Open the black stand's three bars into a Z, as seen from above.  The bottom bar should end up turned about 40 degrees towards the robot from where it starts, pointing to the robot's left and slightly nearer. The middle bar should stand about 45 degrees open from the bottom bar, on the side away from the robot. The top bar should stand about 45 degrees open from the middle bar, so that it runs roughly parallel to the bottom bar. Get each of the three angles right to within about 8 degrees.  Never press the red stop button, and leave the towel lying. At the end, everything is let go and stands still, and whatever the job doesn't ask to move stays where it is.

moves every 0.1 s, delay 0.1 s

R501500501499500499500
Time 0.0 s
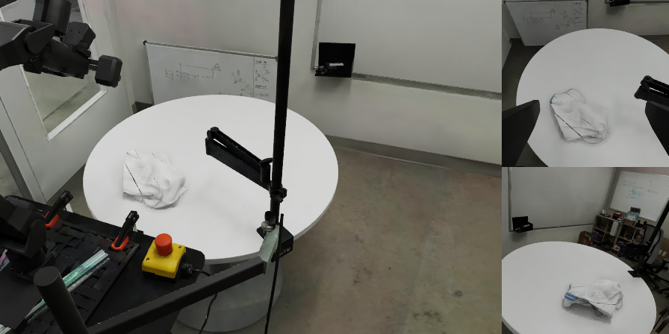C541 R414618466527564572594500465086

R505501503497499497500
R512503507494497494500
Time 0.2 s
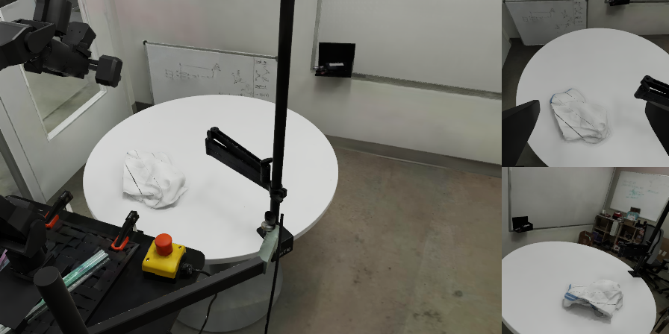C541 R415618467528565571594499465086

R518505510491496492500
R523507512488495490500
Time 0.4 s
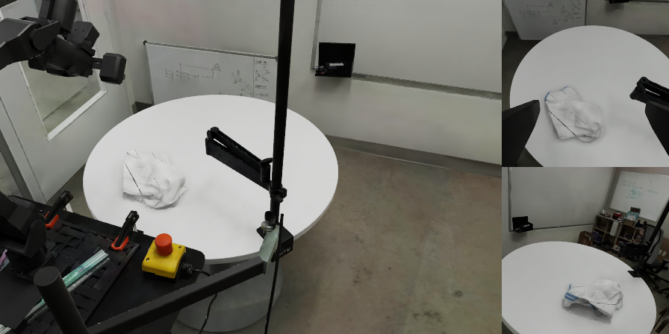C541 R417619468529567569594493467086

R527510514485493488500
R532514516483491487500
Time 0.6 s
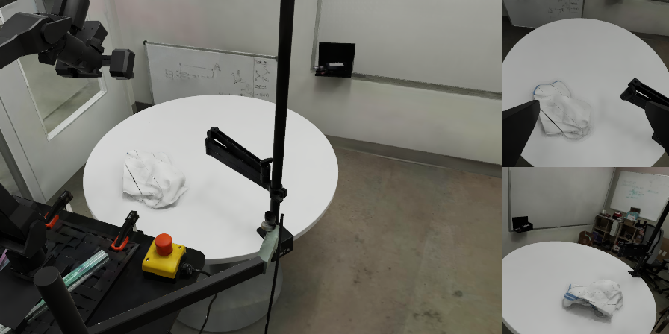C541 R422621471531571563595484472086

R536517516481490487500
R539521515479489487500
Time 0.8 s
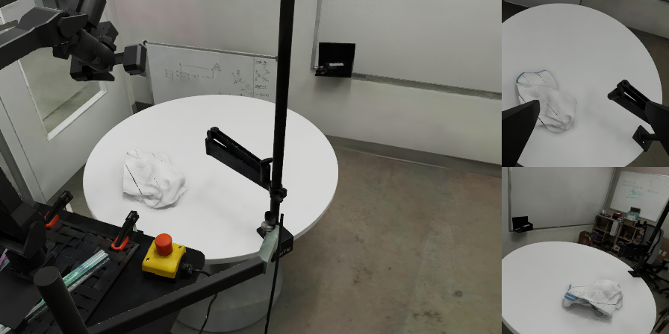C541 R429624474534575557594472481086

R541525513478487487500
R543528511477486489500
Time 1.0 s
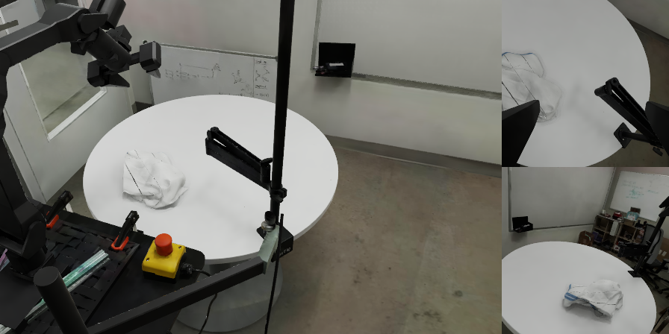C541 R437629477536580548592462493086

R543532509477486491500
R542534507477485492500
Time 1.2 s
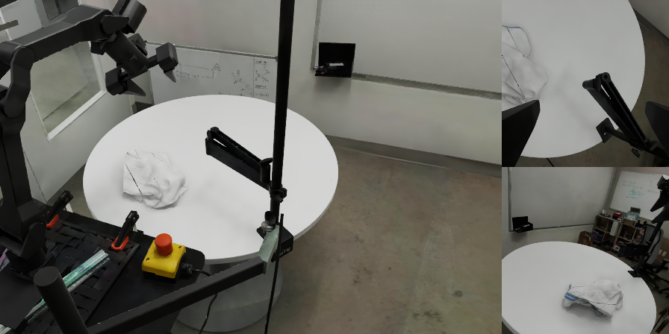C541 R446635479538584538589456509086

R541536504477484493500
R537535501479485495500
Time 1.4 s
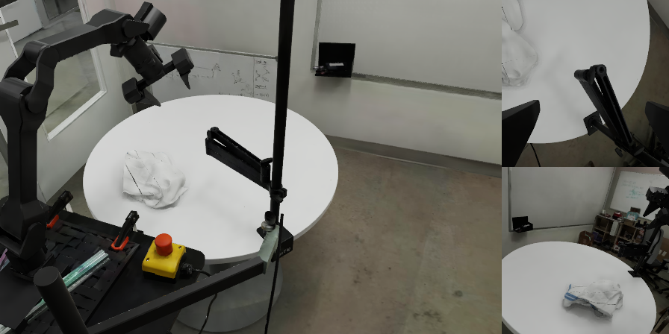C541 R454642481539588528585454525086

R534535498480486497500
R530534496482487499500
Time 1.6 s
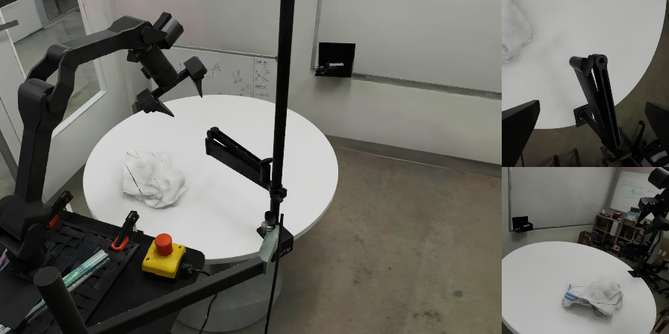C541 R460648481539590522582456537086

R525528495485488499500
R520524495488490500500
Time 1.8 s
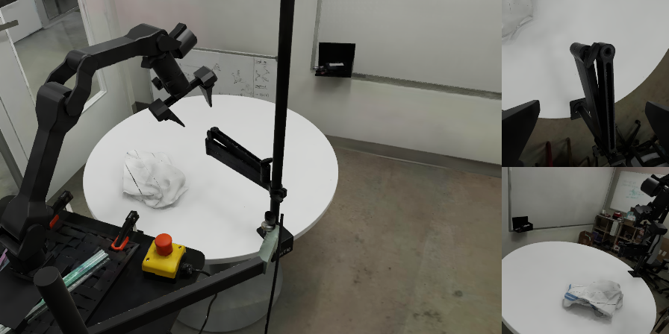C541 R467656480537592512577462552086

R515519496491493500500
R508510498495496500500
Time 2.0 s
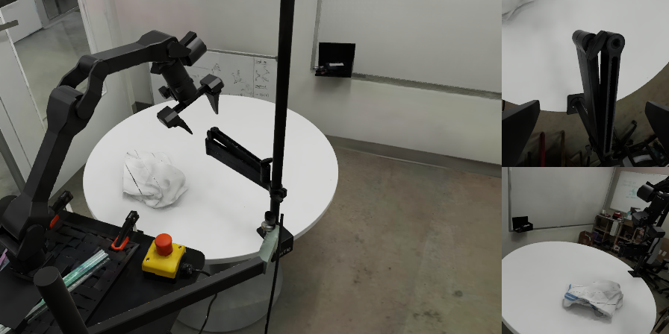C541 R471661479537593507573467559086

R503503499
hold
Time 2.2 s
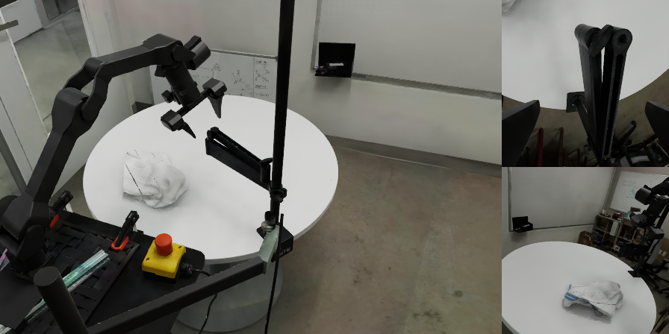C541 R472663478536593505572468562086

hold
hold
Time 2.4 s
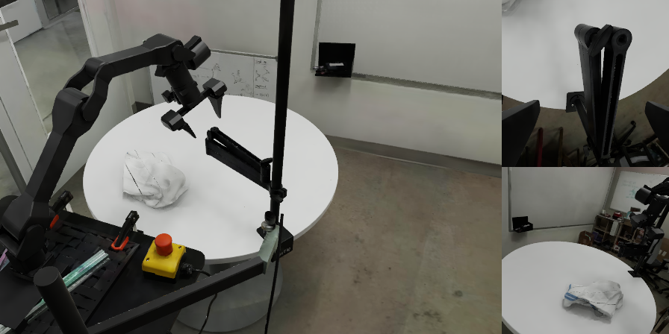C541 R472663478536593505572468562086

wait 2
R503505502500500500486
R506510505501500499486
R509512506
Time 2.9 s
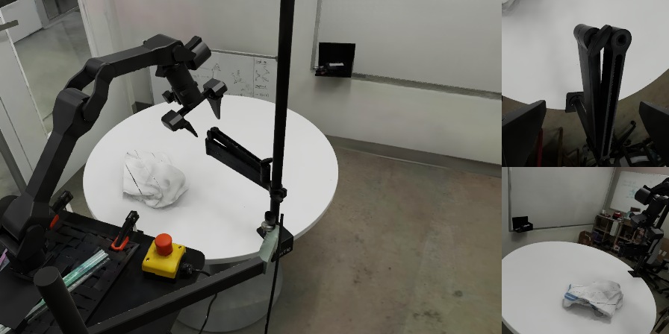C541 R473664479537593505572468562071

R509512505501501499506
R508511504
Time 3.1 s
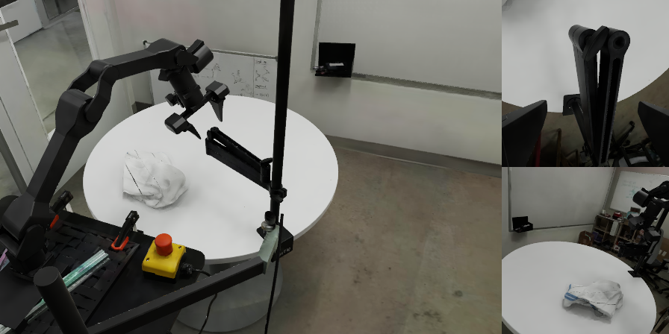C541 R474666480537593506572467562073

R508511504501500499500
R507512504
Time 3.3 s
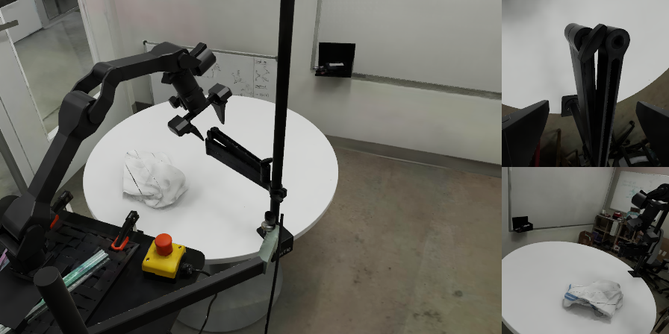C541 R476668481538592506572467561071

R507513503501500499500
R507513504
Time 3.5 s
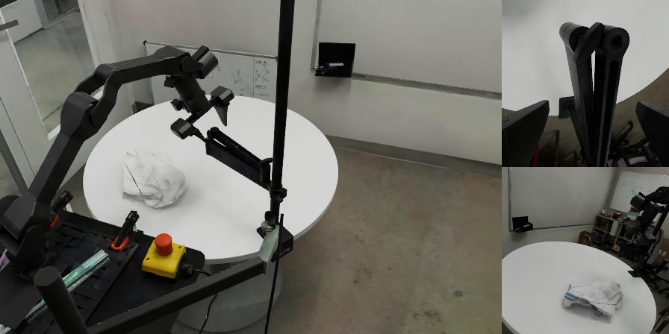C541 R478671481539592507571466561071

R507512503
R506513502
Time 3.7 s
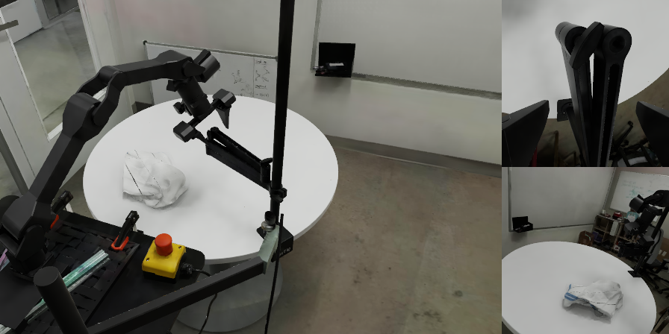C541 R479673482539592507571465561071

R506513502
R506514502
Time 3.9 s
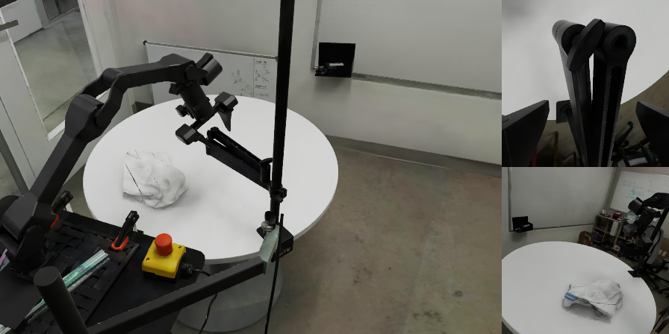C541 R480676482539592507571465561071

R505513501
R499508497
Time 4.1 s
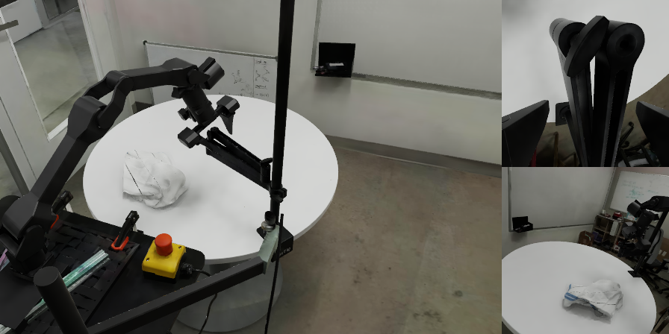C541 R481679483539592507571465561071

R492504492500498500500
R490501490500497500500
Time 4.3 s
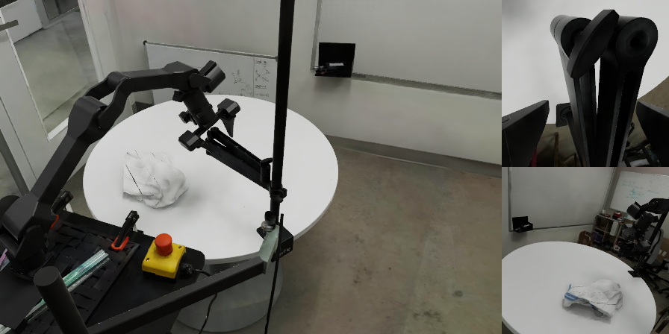C541 R482680482539592507571465561071

R489502490499497501500
R489502490
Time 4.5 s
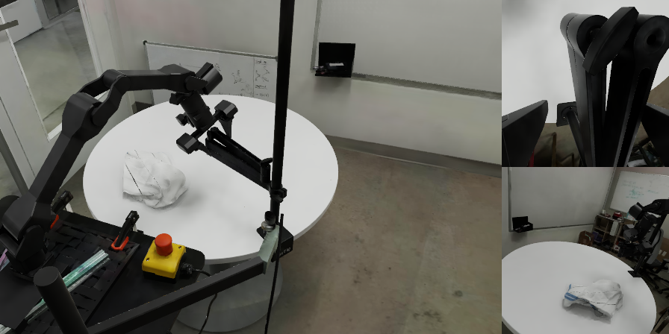C541 R480681480540591508570464562073

R489500488498495501500
R489500486497493502500
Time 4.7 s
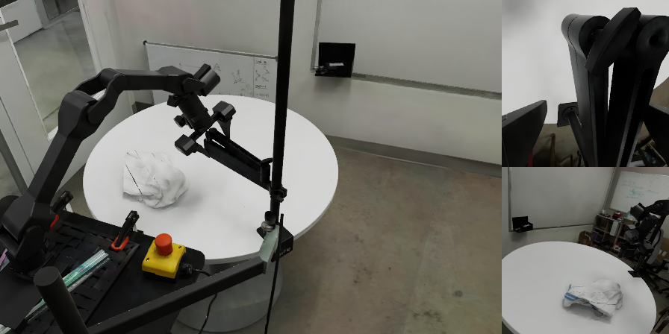C541 R479681479540591509569463563074

R490500485497492503500
R490500484497492503500
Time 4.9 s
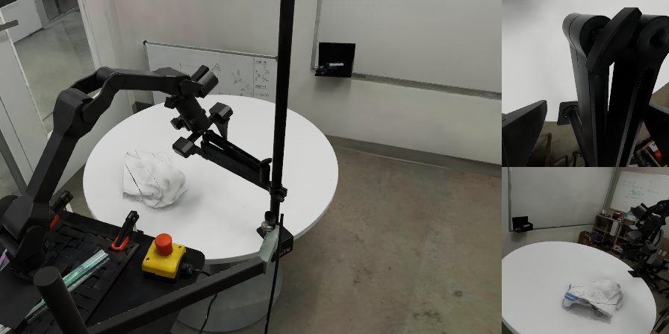C541 R477681476538592510565465568074

R491499484496491503485
R493499483495491503485
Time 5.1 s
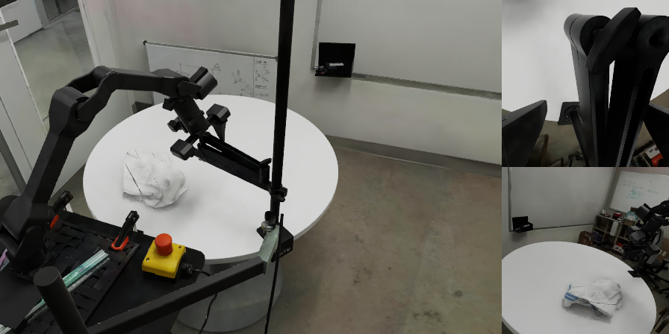C541 R475680474537592511561467572070

R493498482496491503494
R492501481495491503500
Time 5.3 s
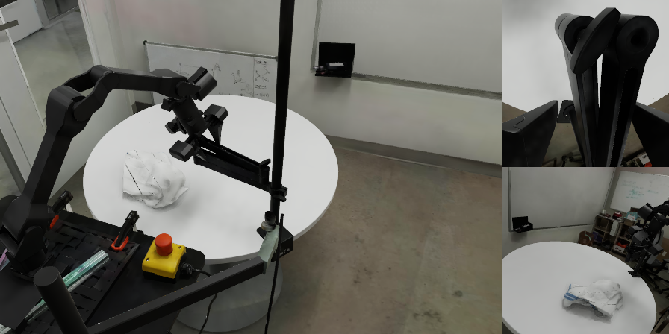C541 R475680473535593512558468575056

R494499482496491502481
R494499482495491502489
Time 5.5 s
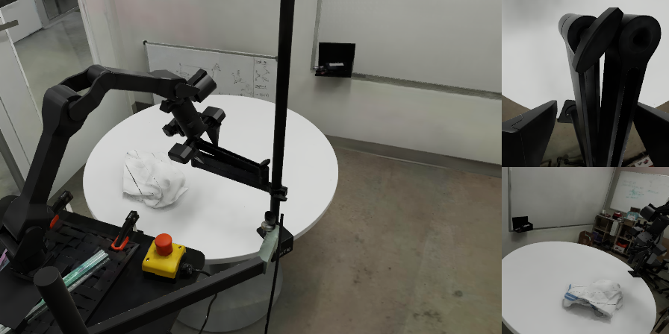C541 R473680469533594512552471581056

R495500480495491502491
R495500480494491502500
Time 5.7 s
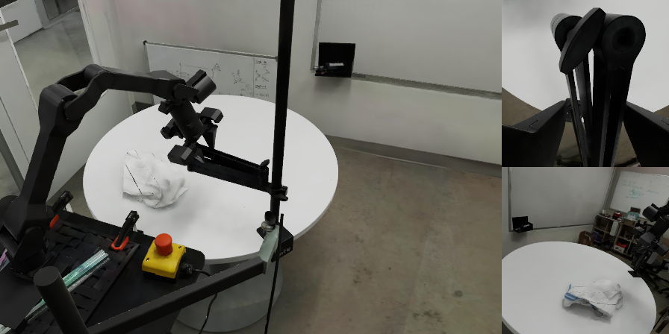C541 R472679467531594512546474585048

R496500481495492502480
R497500482495492502490
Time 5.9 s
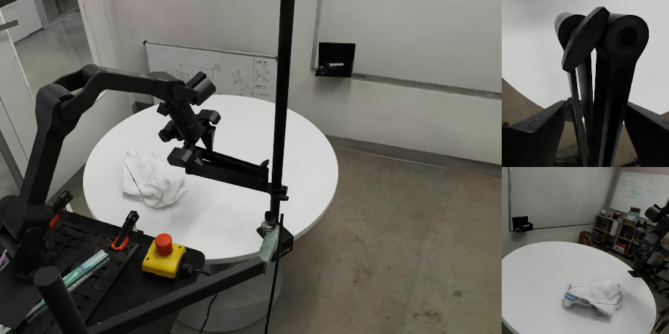C541 R471679465529595512541476588043

R498500483496493502491
R498501483496494501505
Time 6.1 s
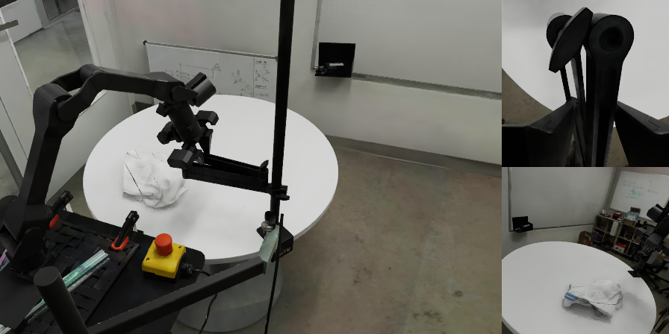C541 R470679462528595512536478591035

R499500485496495501492
R499500485496496501500
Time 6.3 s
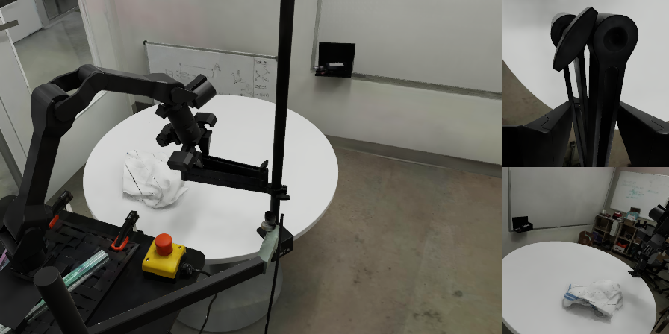C541 R470679461527596512532479593035

R499500487497497500483
R499500487498497500485
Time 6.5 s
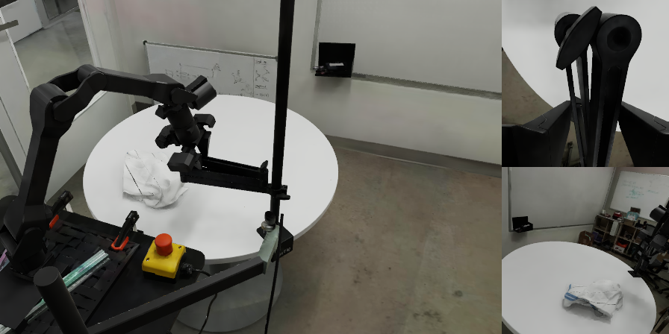C541 R470679459526596512528481594030

R500500487498497500494
R500501487498497501500
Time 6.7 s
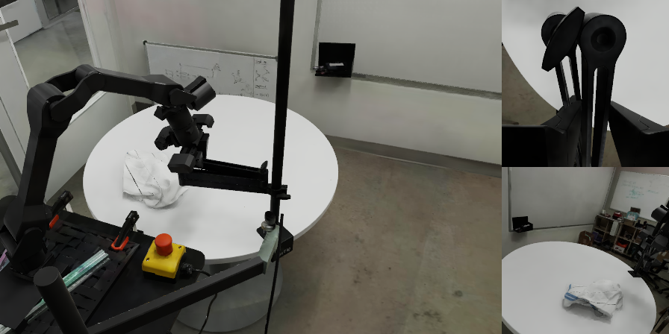C541 R469678459526596513526480595019

R500501488498497500500
R500501488
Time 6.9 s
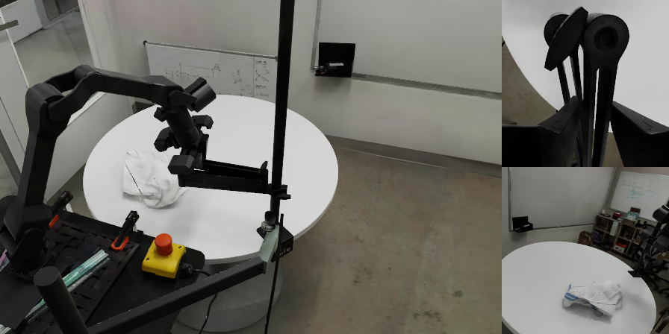C541 R469678457525596513524481595022

R500501488498498500500
R501500489
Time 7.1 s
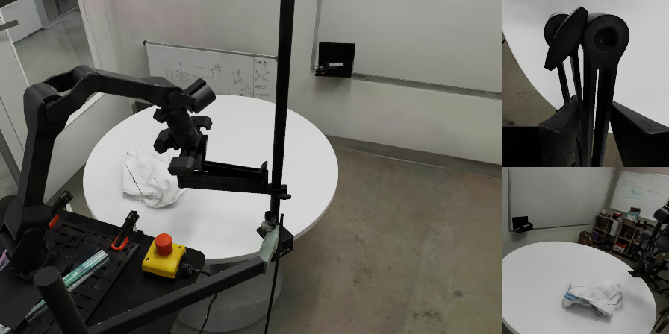C541 R469678456525596514521481596022

R501501487498498500500
R500501488498498500500
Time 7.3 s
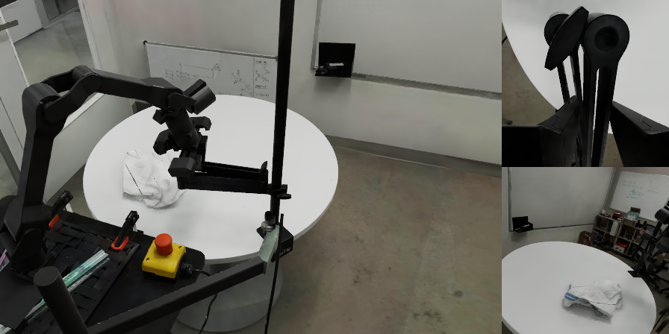C541 R469678455525596514519481596022

R500500488498498500500
R500501489498498500500
